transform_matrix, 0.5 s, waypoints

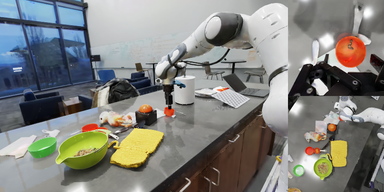R 668 -271 60, 3 -2 -100, -77 63 -3, 88. Camera 27 482 412, 74 -62 -26, -65 -75 -7
matrix: -0.632 -0.775 0.027 0.668 -0.775 0.631 -0.018 -0.271 -0.003 -0.033 -0.999 0.060; gripper: 0.088

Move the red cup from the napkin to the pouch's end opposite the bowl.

matrix: -0.625 -0.780 0.038 0.660 -0.781 0.624 -0.030 -0.271 0.000 -0.049 -0.999 0.029
